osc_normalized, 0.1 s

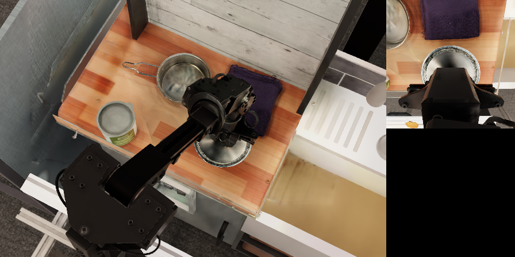R 266 -35 75, -2 1 -100, 3 -100 -1, 14. Camera -5 -129 865, 30 17 -94, 48 -87 0

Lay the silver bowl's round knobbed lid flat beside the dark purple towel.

[-0.019, -0.048, -0.051, 0.000, 0.000, 0.000, 1.00]
